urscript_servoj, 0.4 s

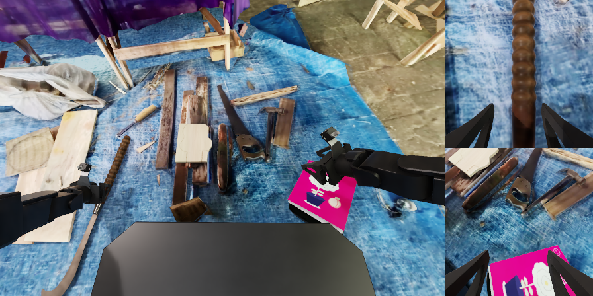R joints -47 60 99 -102 -63 -13 11, 478 -241 246, 49 41 -76, 65 -76 0, 68. L joints 26 -44 -88 35 83 -11 9, 463 488 41, 57 -4 -82, -10 -100 -1, 55. Torso joints 325. Base. Camera 217 23 769, 50 0 -87, 1 -100 0
servoj([-0.8289, 1.0425, 1.7317, -1.7772, -1.1043, -0.2314, 0.1944]) # right
rq_move(81) # right
servoj([0.4491, -0.7747, -1.5301, 0.6076, 1.4480, -0.1978, 0.1514]) # left
rq_move(116) # left
set_torso([0.325])
set_base([0.000, 0.000, 0.0000])

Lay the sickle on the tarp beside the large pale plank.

rq_move(79) # right
servoj([0.4435, -1.0742, -1.5301, 1.1624, 1.4536, 0.0636, 0.0986]) # left
rq_move(103) # left
set_base([0.000, 0.000, -0.0006])
